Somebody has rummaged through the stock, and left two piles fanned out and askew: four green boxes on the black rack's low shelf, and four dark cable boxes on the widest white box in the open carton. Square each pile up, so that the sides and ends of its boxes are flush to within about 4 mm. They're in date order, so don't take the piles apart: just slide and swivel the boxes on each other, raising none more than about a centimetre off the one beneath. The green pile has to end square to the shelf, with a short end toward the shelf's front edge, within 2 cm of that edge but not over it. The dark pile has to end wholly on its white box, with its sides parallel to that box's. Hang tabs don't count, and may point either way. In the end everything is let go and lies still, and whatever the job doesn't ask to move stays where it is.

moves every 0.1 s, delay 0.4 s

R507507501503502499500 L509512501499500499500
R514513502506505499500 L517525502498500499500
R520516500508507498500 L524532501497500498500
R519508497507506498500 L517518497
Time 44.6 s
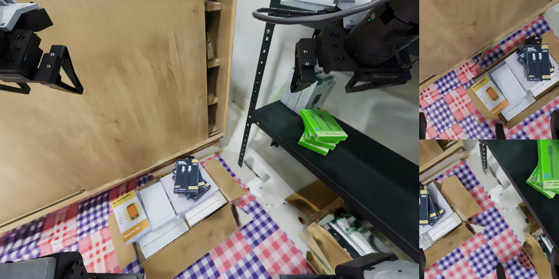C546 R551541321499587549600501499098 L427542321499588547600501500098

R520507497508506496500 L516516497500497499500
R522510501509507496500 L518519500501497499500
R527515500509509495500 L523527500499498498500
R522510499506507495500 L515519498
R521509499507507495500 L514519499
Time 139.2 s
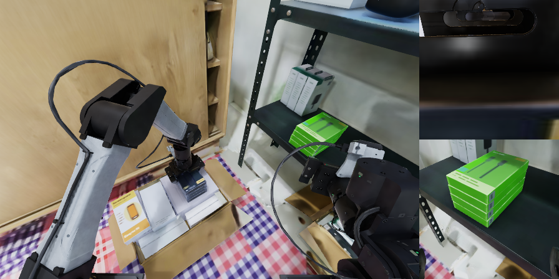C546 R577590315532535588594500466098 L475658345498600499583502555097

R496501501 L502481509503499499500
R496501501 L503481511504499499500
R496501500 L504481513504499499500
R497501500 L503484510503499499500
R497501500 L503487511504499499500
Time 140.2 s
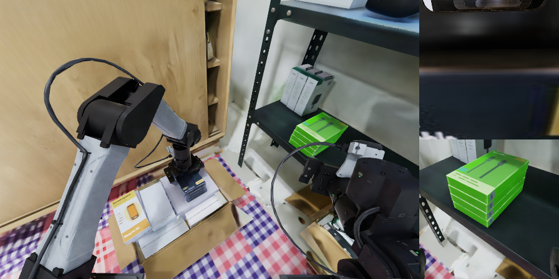C546 R577590315532535588594500466098 L475656343498600496583504555097

R496501500 L501494508
R496501500 L501494508
R497501500 L502494508
R497501500 L501494508
R496501501 L501494508
R496501501 L502494508
R497501500 L501495508
R497502500 L501494508
R496501501 L501494508
R496501501 L501494508
R496501500 L501494508
R497502500 L502496509503499499500
R497501500 L502498510504499499500
R496501500 L503498511504499499500
R496501501 L503498510504499499500
R497501500 L502498509503499499500
R497501500 L501498507
R496501501 L501498506
R496501500 L501498506
R496502500 L501498506
R497501500 L501498506
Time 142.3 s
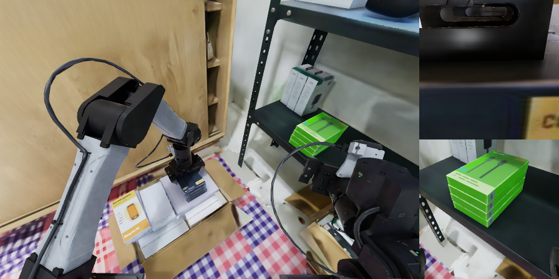C546 R577590315532535588594500466098 L476656345499600499584502555097

R497501500 L501498506
R497501501 L501498506
R496501501 L501498505
R496501500 L501498505
R496501500 L500498505
R497501500 L500498505
R497501500 L501498505
R496501501 L501498505
R496501501 L501498505
R497501500 L501498505501499500475
R497501500 L500498505501499500475
R496501501 L500498504501499500485
R496501501 L500499503501499500485
R496501500 L500499503501499500485
R497501500 L500499503
R497501500 L500499503
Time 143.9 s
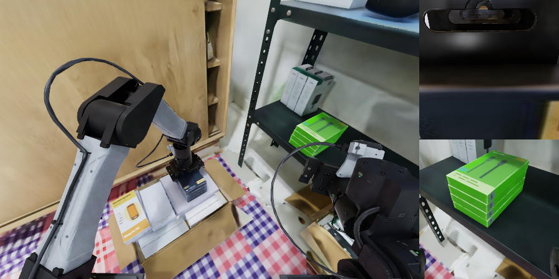C546 R577590315532535588594500466098 L476656345499600499584501555088

R496501500 L500499503
R496501501 L500499503
R497501500 L500499503
R497501500 L500499502
R496501501 L500499502
R496501501
R496501500
R497501500
R497501500
R496501501
R496501501
R497501500 L499497501
R497501500 L499495501500499500490
R496501501 L499495501
R496501501 L500495501
R496501500 L500495501
R497501500 L501495501
R497501500 L500495501
R496501500 L500495501
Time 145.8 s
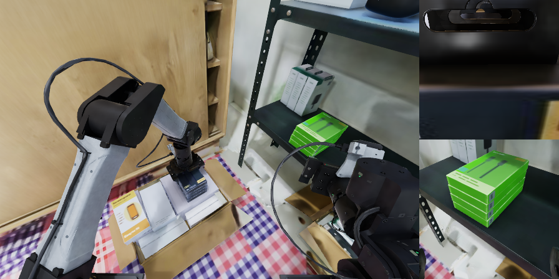C546 R577590315532535588594500466098 L476656346500600500583500556088

R496501501 L500495501
R497501500 L501495501
R497501500 L501495501
R496501501 L501495501
R496501501 L500496501
R496501500 L500496501
R497502500 L500496501
R497501500 L500496501
R496501500 L500496500
R496501501 L501496501
R497501500 L501496501
R497501500 L500497501
R496501501 L499498499500500500490
R496501501 L498499497499500501490
R496501500 L498499497
R497501500 L498499498
R497501500
R496501501
R496501501
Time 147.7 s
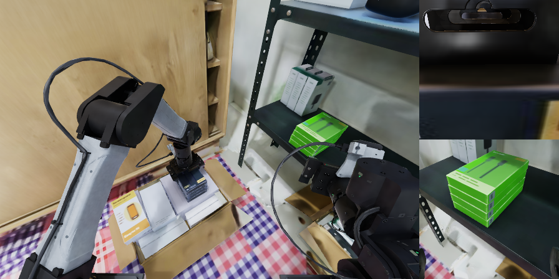C546 R577590315532535588594500466098 L476656346499600499583501556088

R497501500
R497501500
R496501501
R496501501
R496501500
R497501500
R497501500
R496501501
R496501501
R497501500
R497501500 L499502497499500500514
R496501501 L499503495498500500511
R496501501 L499503496498500500508
R496501500 L499504495
R497501500 L499503496
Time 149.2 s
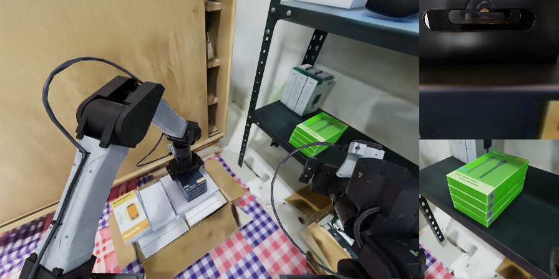C546 R577590315532535588594500466098 L476655346499600499583501556089

R497501500 L499501497
R496501501 L500501498
R496501501 L500502499
R497501500 L500503499
R497501500 L500503499
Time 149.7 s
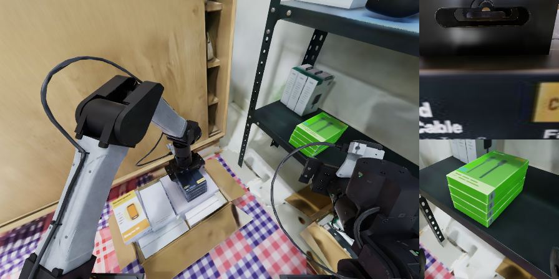C546 R577590315532535588594500466098 L476655345498600499583502556097

R496501501 L500503499
R496501501 L500503499
R496501500 L500503499
R497501500 L500503499
R497501500 L500503499
R496501500 L500503499
R496501501 L500503499
R497501500 L500503499
R497501500 L500503499
R496501501 L501500500500500500500
R496501501 L501497501
R496501500 L501492501501499499500
R497502500 L502488503
R497501500 L502483503
R496501500 L501481502
R496501501 L501480501
